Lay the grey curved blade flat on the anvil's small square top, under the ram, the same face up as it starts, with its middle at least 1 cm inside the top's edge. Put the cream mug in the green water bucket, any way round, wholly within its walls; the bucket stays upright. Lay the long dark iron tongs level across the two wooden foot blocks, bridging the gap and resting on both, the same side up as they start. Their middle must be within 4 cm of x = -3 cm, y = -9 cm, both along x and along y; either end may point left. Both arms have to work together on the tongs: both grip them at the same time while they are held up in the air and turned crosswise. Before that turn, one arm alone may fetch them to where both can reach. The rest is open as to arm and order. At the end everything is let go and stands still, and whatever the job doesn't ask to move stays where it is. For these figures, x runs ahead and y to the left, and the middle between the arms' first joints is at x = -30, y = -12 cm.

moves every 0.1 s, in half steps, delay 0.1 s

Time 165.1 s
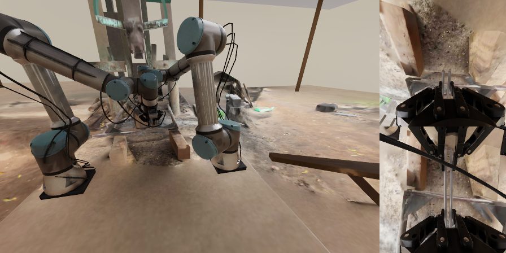C522 R429586492500600500406500467025 L439585462483587547406500466025

R512510468500560500490 L445508458500560500490
R515512463500568500490 L438510455500570500490
R515512458500574500490 L432510458500576500490
R517514455500578500490 L431512460502580501490
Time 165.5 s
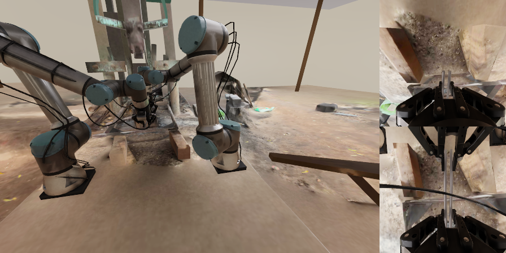C522 R430587489500600500401500489025 L433586457494587549401500489025

R518514453498580499490 L430512466503580499490
R517514450498580499490 L430512471503582499490
R517514450498580499490 L432512479501582498490
R515514449500580500490 L434512484501582498490
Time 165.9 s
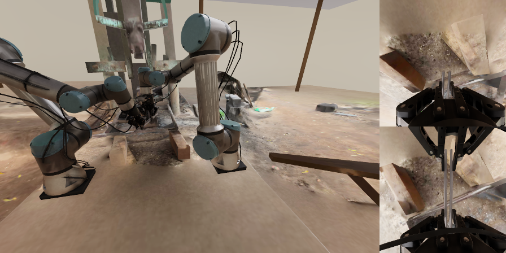C522 R432588484500600500403500523025 L424588453511587548403500522025

R513512448500580500490 L435512491500582500490
R513512448500580500490 L439510496503582499490
R512512446500580500490 L443510502503580499490
R512512446500580500490 L447508507503580499490
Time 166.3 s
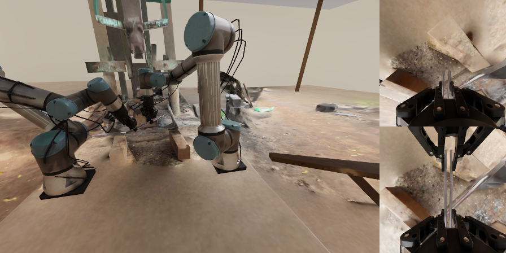C522 R434590478500600500416500554025 L416590451526587541416500554025

R512512446500582500490 L452506511503582499490
R512512446500582500490 L455506517502582496490
R510512445500582500490 L462506521502582496490
R510512446500580500490 L468508526502582496490
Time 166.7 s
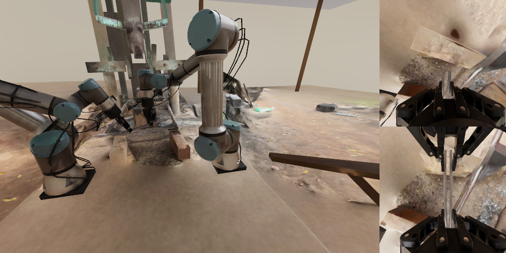C522 R435591471501600500439500579025 L410591452538587530438500579025

R509524453500572500490 L476518526502572496490
R508534459500562500490 L483530525502564496490
R504556471500544500490 L490550520502544496490
R503574481500528500490 L495568513501530498490
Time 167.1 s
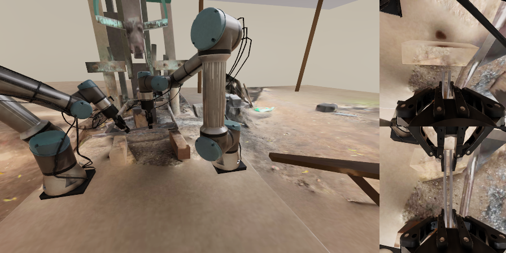C522 R436594466501600500466500594025 L406594455546587517465500594025

R501574489500516500490 L498568508501516498490
R501570494500508500490 L500562504501508498490
R500554496 L502548501
R499542497 L502536501
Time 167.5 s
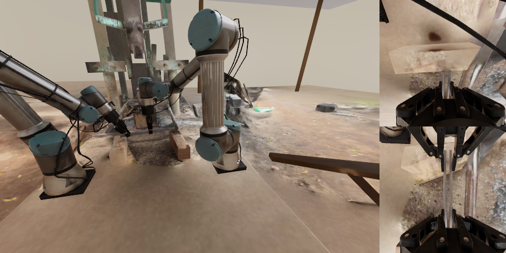C522 R437602464501600500474500597025 L405602456548587513474500597025

R499530497 L502526501
R498522499 L502516501
R500514500 L504510502
R500510500 L504504502
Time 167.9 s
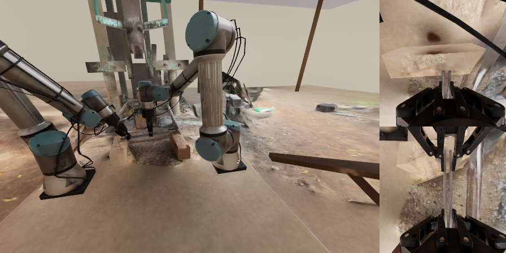C522 R437606464501600500475500597025 L405606456548587513474500597025

R500506500
R500504500
hold
hold
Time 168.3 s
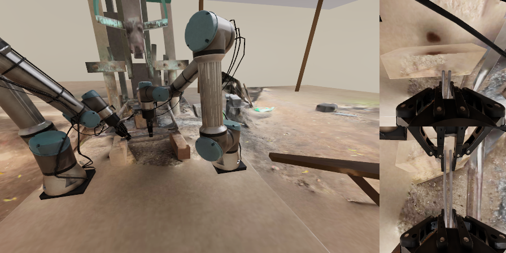C522 R437607464501600500475500597025 L405606456548587513474500597025

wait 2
R499502497500500500530 L502498501500502500531
R499502497500500500530 L502496501500502500531
R499500497500500500530 L502496501500502500531
R500500500500500500530 L502496501500500500531
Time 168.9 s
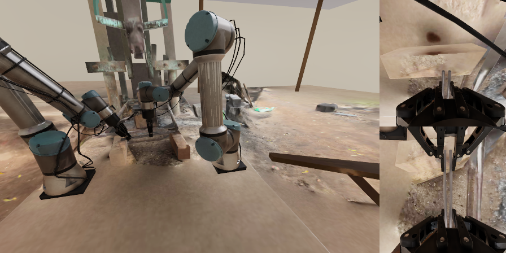C522 R437607464501600500475500597029 L405606456548587512475500597029

R500500500500500500521 L502496501501500498522
R500500500500500500506 L502496501501500498505
R500492500 L502490501
R500484500 L502482501
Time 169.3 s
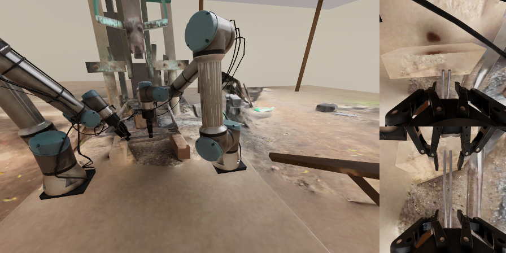C522 R437607464500600500475500597055 L405606456548587512475500597056

R500462500 L500460500
R500440500 L498440499
R506408501 L486408497
R513382502 L476384494
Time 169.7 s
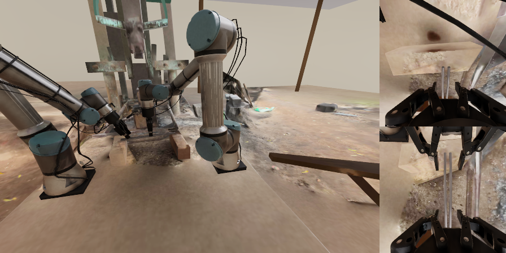C522 R437603464501600500475500597055 L406602456549586512475500597056

R520370506 L463372492
R526364507 L455368491
R526378507 L455382491
R524392506 L458396490
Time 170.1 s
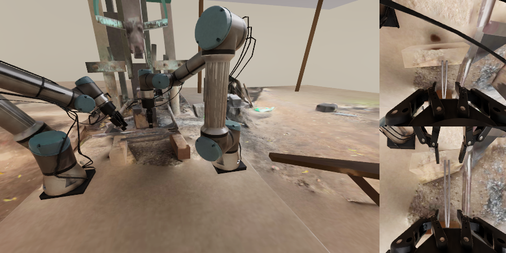C522 R439589464501600500475500597055 L402587456549586513475500597056

R518416505 L466422492
R514438503 L474442493
R508460502 L484464496
R505476503 L490480497
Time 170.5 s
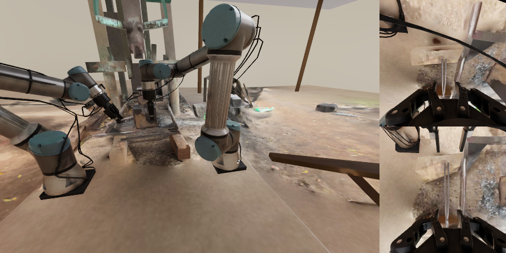C522 R441578464501600500475500597055 L398576455549586513475500597056

R504486502 L496490498
R501492503 L498496499
R499494502
R499496502
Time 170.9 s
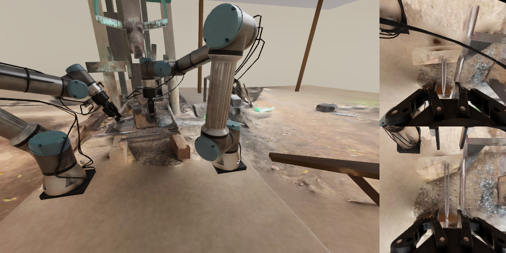C522 R442576464501600500475500597055 L397575455549586513475500597056

hold
hold
hold
hold
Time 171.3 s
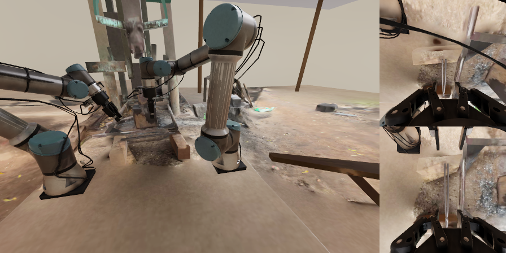C522 R441575465501600500475500597055 L397574455549586512475500597056

hold
hold
hold
hold
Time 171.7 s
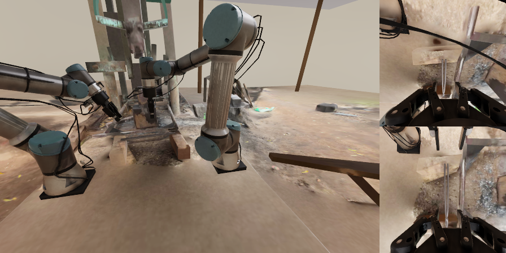C522 R441575465500600500475500597055 L397574455549586513475500597056

hold
hold
hold
hold
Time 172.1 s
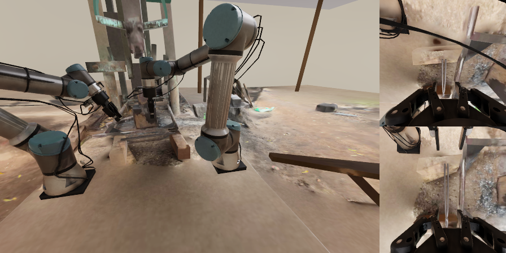C522 R441575465500600500475500597055 L397574455549586513475500597056

hold
hold
hold
hold
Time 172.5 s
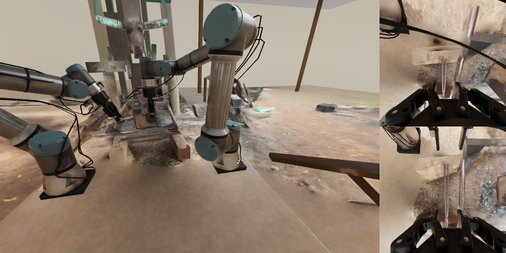C522 R441575465500600500475500597055 L397574455549586513475500597056

done
